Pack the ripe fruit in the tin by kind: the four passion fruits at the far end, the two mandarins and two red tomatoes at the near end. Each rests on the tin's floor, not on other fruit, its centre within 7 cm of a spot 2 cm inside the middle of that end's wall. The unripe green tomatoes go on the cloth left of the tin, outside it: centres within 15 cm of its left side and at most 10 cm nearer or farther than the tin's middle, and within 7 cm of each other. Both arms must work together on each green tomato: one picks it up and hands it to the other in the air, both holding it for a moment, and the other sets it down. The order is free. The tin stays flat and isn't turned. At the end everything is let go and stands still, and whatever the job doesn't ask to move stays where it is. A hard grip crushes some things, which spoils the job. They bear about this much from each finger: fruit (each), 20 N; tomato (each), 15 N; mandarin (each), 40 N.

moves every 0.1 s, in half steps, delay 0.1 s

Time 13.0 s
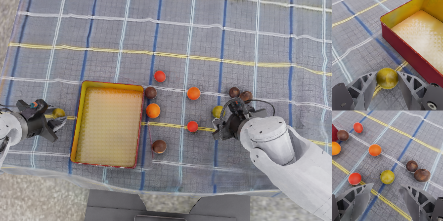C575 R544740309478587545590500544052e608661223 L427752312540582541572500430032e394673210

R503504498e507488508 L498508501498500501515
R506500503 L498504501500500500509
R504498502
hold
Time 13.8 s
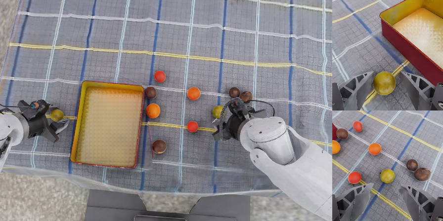C575 R545740308478587544590500544052e608660224 L427754313540582541572500430046e395674211

hold
hold
R494526513 L500468500500500500507
R489550525 L503438501500500500507
R484564528 L538404499507504489505
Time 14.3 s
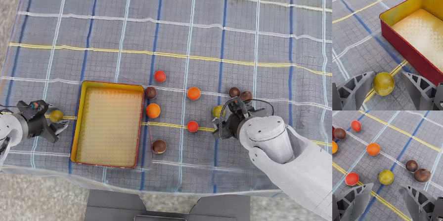C575 R544743310479587545590500544052e607662226 L427751312540582541572499431050e394673210

R483562530 L574392492515508478500
R488546523501500502495 L606408484524510466500
R490530515501500502495 L625426482529512458500
R497516506500500500492 L633438475529514454500
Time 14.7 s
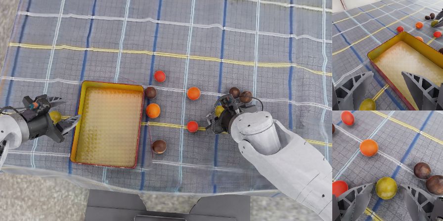C575 R542754315478587545590500543048e602668230 L447730310560564549566495425053e397674202

R495506503500500500492 L632434478531514453500e565544461
R498500501500500500492 L633438475526512457500e570546469
R498500501500500500492 L632438478525512458500
R498500501500500500492 L607448483518510471500
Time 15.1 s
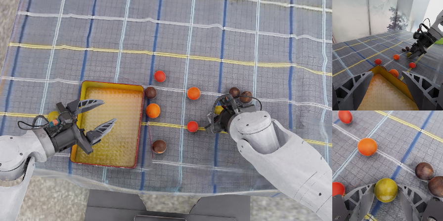C575 R541755316478587545590500543038e601668230 L470719306578534553558492419053e407680195

R498500501500500500492 L583462488511506482500
R498500501500500500492 L544476493507504492500
R500500500500500500492 L517490497
R500464500500500500492
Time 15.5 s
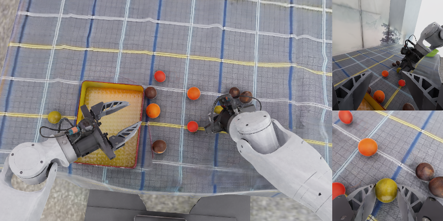C575 R541755316478587545590500543032e601668230 L483712304583521551554492416053e413684194

R500430500500500500495
R499406505503498501495
R499406505503498501506
R499442505
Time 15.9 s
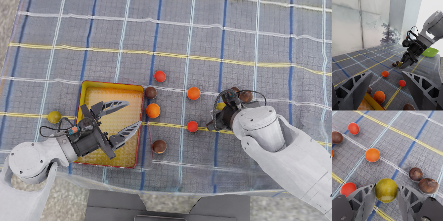C575 R541743315478587544590501544032e604665230 L483712304583521551554492416053e413684194

R498478504
hold
hold
hold
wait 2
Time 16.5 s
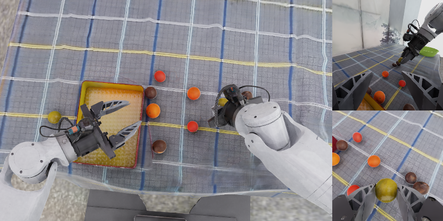C575 R541737316478586545590500544032e605663229 L483712304583521551554492416053e413684194

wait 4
R476490498496500509500
R450478496492498518500
R423464498489496536500
R409456499485496550500
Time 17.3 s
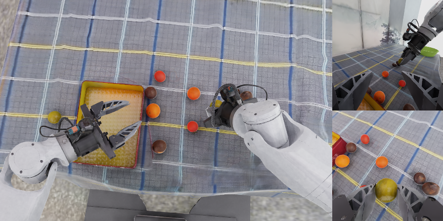C575 R531734313464585538588516545032e604664230 L483712304583521551554492416053e413684194

R417458504483498551500
R422462505481498552500
R424464504482496554500e487506521
R427466505482498554500e483510523
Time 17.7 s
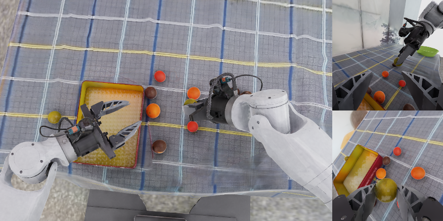C575 R513725312432569526572555543032e601666233 L483712304583521551554492416053e413684194

R422466501481496552500
R415464500480496550500
R424468500485498538500
R436474500490500527500
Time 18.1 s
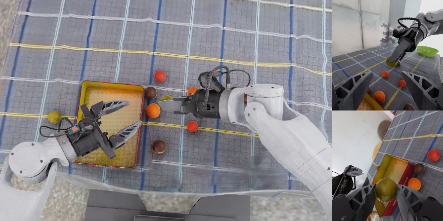C575 R499719312413547517549579536032e597669237 L483712304583521551554492416053e413684194

R463486500495500515500
R488498502
R500502504
hold
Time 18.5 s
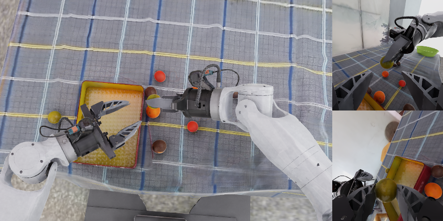C575 R493716311409539515542584533032e593672238 L483712304583521551554492416053e413684194

hold
L527504515
L551506529
L565506537
L563510538
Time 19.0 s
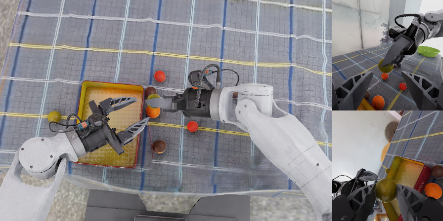C575 R493716312409539515542585533032e593672238 L490713308583522551554492416053e416687198

L548508528500500500495
L531506519500500500495
L515502510500500500494
L505502504500498500494
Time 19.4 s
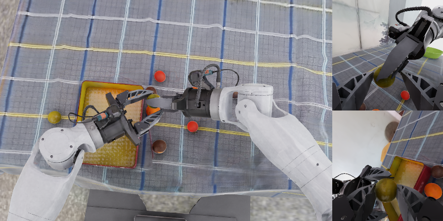C575 R493716312409539515542585533032e593672238 L498715312583521551554492416049e420690204

L501500502500498500494
L500500500500500500494
L502500499500500500494
L502500499500500500494
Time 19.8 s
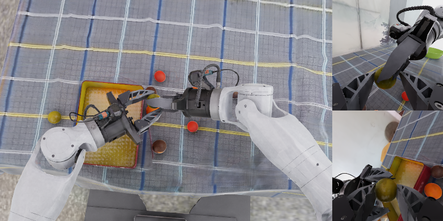C575 R493716312409539515542585533032e593672238 L498715313583522552554492416041e421691204

L502500499500500500494
L502500499499500498494
L502500499499500498494
L501500497500502500494
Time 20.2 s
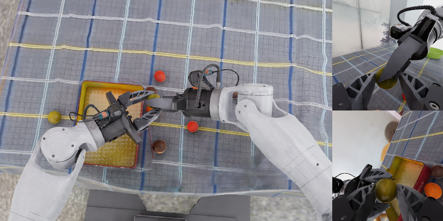C575 R493716311409539515542585533032e593672238 L498715313583522552555492417035e421691204

L501498497500502500494
L502498496500500500495
L503498498500500500507
hold
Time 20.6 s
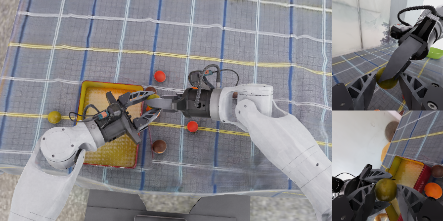C575 R492716311409539515542585533032e593672238 L498715313582522552555492417033e421691204

hold
hold
R503500501502500499522
R505498501502500499522
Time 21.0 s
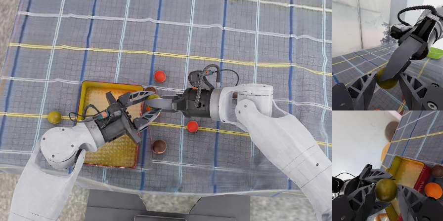C575 R493716312409539515542584533040e594672238 L498715313583522552554492416033e421691204

R533492497500500500513
R561484493 L495502503
R581512505508502474500 L469498490
R584542514517504453500 L445496476
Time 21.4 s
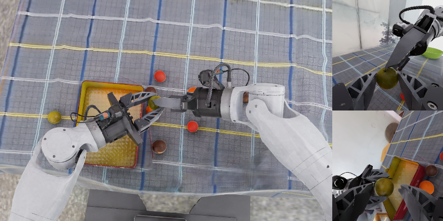C575 R501716312411542517545583534053e597669237 L498714312583521551554492416033e420690203

R565546518519504445500 L404514472493494508500
R549548518520504442500 L374530473487488517500
R537544513522502441500e504486511 L359544479477482529500
R535544512520502442500e498492517 L361550482474480535500
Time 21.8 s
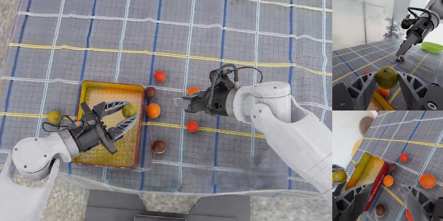C575 R515726317435570528575553541053e601666236 L479719307578532554559490420033e412684195

R536546514520500442500 L363548486473478538500e472466470
R537548516521500444500 L360552485471476542500e476472479
R530546513516500456500 L362550489470476540500
R524544509511500466500 L363550490472476539500
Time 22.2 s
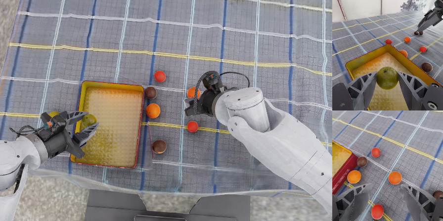C575 R524736321469585542589511544053e598666239 L451730303556563554573492433033e406677190

R515528505504500482500 L375564491478480533500
R503510498 L384580490481484527500
Re509482511 L422582492487490517500
Re509480511 L461572497495496507500
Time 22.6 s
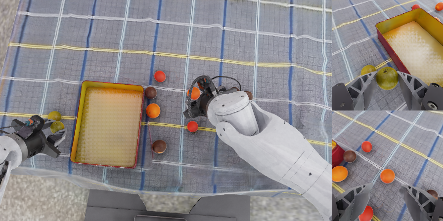C575 R526740322478587545590501544053e596668241 L428744301534581548582499443033e401674192

R507500501 L487552498
R504502500 L495536499e515516505
R502504496 L499518503500500500514e513512502
L501510502500500500514
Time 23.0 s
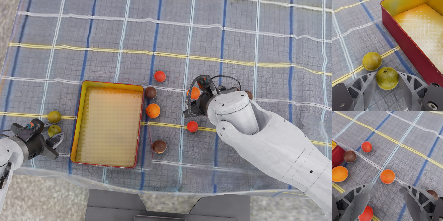C575 R526740322478587545590500544053e597666242 L424753300532582547583500444035e403676194

Re505486509 L498504504500500500509
Re505486509 L498502501
R502498503
hold
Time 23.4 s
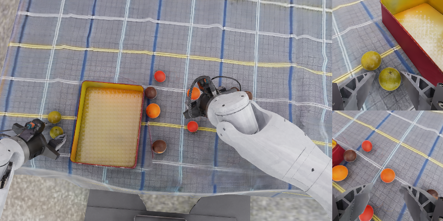C575 R526740322478587544590500544053e597665243 L424754300532582547583500444046e403677194

hold
hold
R495526515 L498472501
R489552529 L497444499
R485562529 L484404500
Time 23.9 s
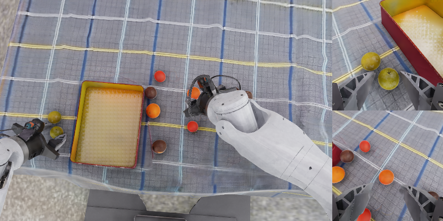C575 R526744324478587545590500544053e596665245 L425751300533582547583499444046e402675193

R484560528 L473380497503504501500
R487546521500500500495 L454372496504506502529
R490530515500500500495 L440378492502506503529
R495514507500500500492 L445404492502504503517
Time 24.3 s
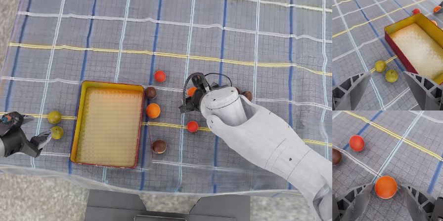C575 R524755329478587545590500544049e589669249 L418725299535582546581498441073e396667190

R498504504500500500492 L456426495
R497500502500500500492 L476464495
R496498500501500502492 L489486501
R497498499501500502492
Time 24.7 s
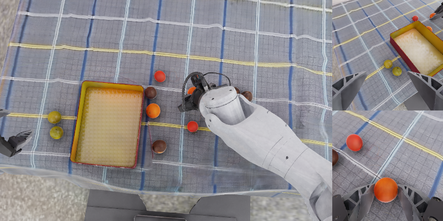C575 R523755330478587545590500544039e588669249 L412716298534582546581500441075e393663189

R499500498500500500492
R499464498500500500492
R497428499500500500492
R498406508503500501492
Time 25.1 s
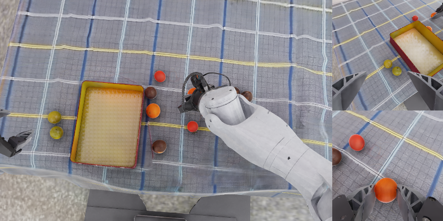C575 R523750329479587544590500543032e590668249 L412716298534582546580500441075e393662189

R498404508503500501495
R499442505503500501495
R499476505504498502506
hold
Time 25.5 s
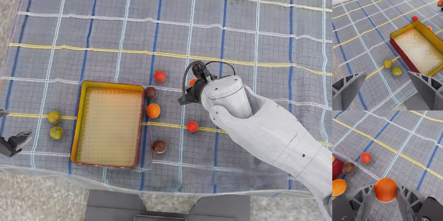C575 R523738330478587545590500544032e592665249 L412716298534582546580500441075e393662189

hold
hold
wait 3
R485500486497504499500
R469500469497506499500
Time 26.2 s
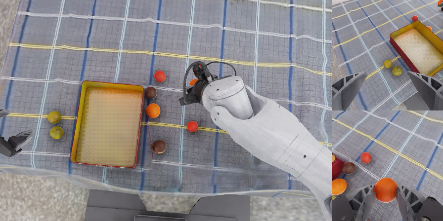C575 R523738330479587545590500543032e592666248 L412716298534582546580500441075e393662189

R442498450494508501500
R431498440491510500500
R422498436488512500500e459528512
R421498434487516501500e452528513
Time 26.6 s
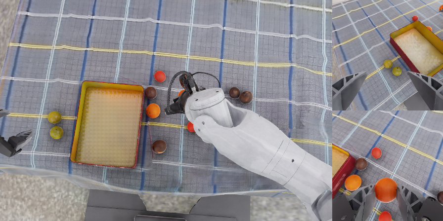C575 R514737320484589542593500536032e587671248 L412716298534582546580500441075e393662189

R420496433487516498500
R413498428486520499500
R405498418482522501500
R403498415481524499500
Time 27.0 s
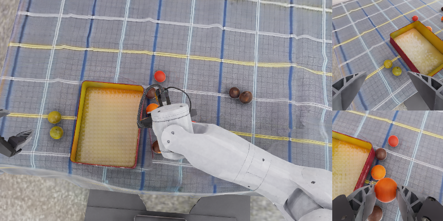C575 R497737304492594534598501519032e574677252 L412716298534582546580500441075e393662189

R418500429484520500500
R432502442487516501500
R440498451490516494500e450428590
R429496444490516494500e427428583
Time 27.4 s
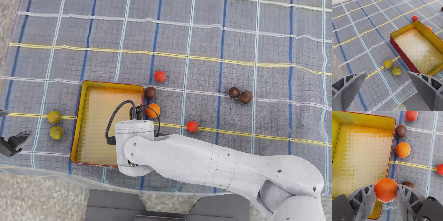C575 R483737290496597523600503504032e562676258 L412716298534582546580500441075e393662189

R433530451494512494500
R439566454493512495500
R466578464494510497500
R486568483e472502500
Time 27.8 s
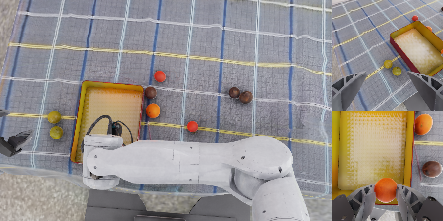C575 R470745281500598518600501494032e548671265 L412716298534582546580500441075e393662189

R501550495e487488510
R506532506
R501516506499500498514
R501510502499500498514
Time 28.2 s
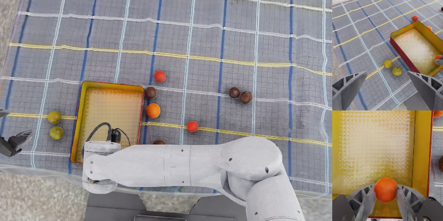C575 R469754279501598517600500493034e545671265 L412716298534582546580500441075e393662189

R499504498500500500509e495486512
Re495486512
R501498506
R498498504
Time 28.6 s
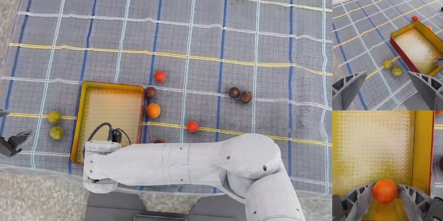C575 R470755279502599517600500493045e545670266 L412716298534582546580500441075e393662189

hold
hold
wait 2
R500476500
R500452500
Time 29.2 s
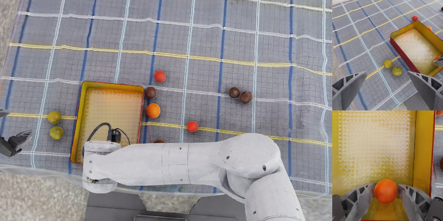C575 R470754279502599517600500493045e545669267 L412716298534582546580500441075e393662189

R506416503505492501506
R517396506511486503506e534436543
R555426512521476504500e571428540
R595466522529466502500
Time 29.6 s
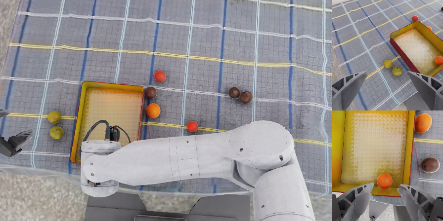C575 R472739280498597522600502500050e551662271 L412716298534582546580500441075e393662189

R624508512525466500500
R622522509523466501500
R603526503515478498500
R578520499508488498500
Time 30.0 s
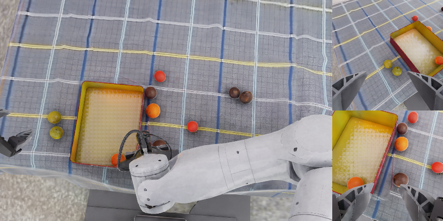C575 R496740283490591539597500525050e572653271 L412716298534582546580500441075e393662189

R537508500504494500500
R517504497
hold
hold
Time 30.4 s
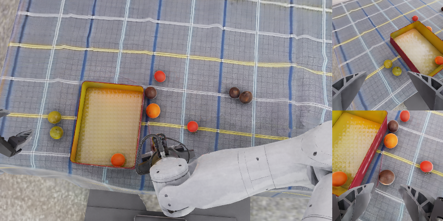C575 R500741284489591541596500527050e578651269 L412716298534582546580500441075e393662189

hold
R498524508498500501507
R495550519498500501507
R496564525
R495564524
R496548518499500498495
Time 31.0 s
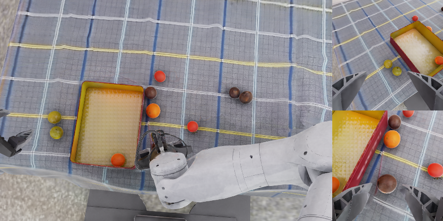C575 R498751288488591541596501528057e576654269 L412716298534582546580500441075e393662189

R500534512501500497495
R498518504500500500492e498518492
R499508498500500500492e502514492
R502502499500502500492
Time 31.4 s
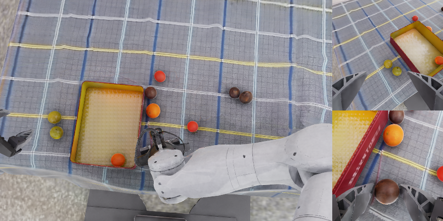C575 R498755290488591541596500528049e574657269 L412716298534582546580500441075e393662189

R503502501499502498492
R502502499499500498492
R502502499500500500492
R502466499500500500495
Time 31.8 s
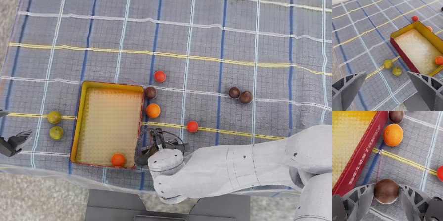C575 R498755290488591541596500528042e575656269 L412716298534582546580500441075e393662189

R500430500500500500495
R494408506501500502506
R496406505
R498442504e517484497
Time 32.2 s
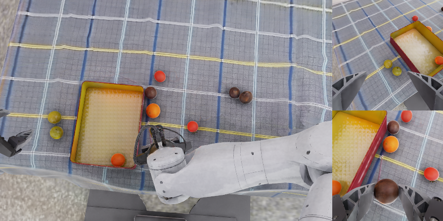C575 R499743289489591540596500527042e577653269 L412716298534582546580500441075e393662189

R496476505e510500494
hold
R498500497
hold
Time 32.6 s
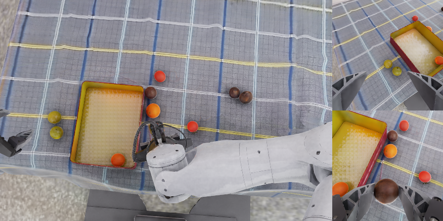C575 R498738290489591541596500527042e577651270 L412716298534582546580500441075e393662189

hold
R483496519500502500500
R468492541500506500500
R443488578501516502500
R430486600502524499500
R422482609503528501500
